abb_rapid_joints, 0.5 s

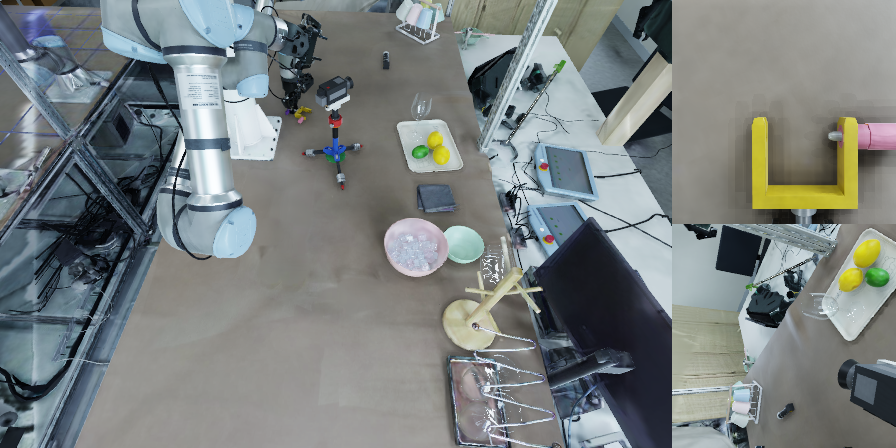R joints 20 -81 151 -65 75 112, 337 -138 473, 55 65 -52, -29 -44 -85, 54. L joints -6 -104 -115 -97 -93 -63, 169 188 13, 0 0 -100, -40 -92 0, 30. Camera 439 -1150 1009, -3 58 -82, 100 6 0
T_ROB_R: MoveAbsJ [19.5,-81.1,150.6,-64.7,75.4,111.7], vmax, fine, tool0;
T_ROB_R: g_MoveTo 53.5;
T_ROB_L: MoveAbsJ [-5.7,-104.3,-114.7,-97.1,-93.0,-62.6], vmax, fine, tool0;
T_ROB_L: g_MoveTo 30.3;

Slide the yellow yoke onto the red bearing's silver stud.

T_ROB_R: MoveAbsJ [26.8,-74.2,146.8,-65.2,86.9,170.6], vmax, fine, tool0;
T_ROB_R: g_MoveTo 32.0;
T_ROB_L: MoveAbsJ [-5.8,-104.2,-114.9,-96.9,-93.0,-62.6], vmax, fine, tool0;
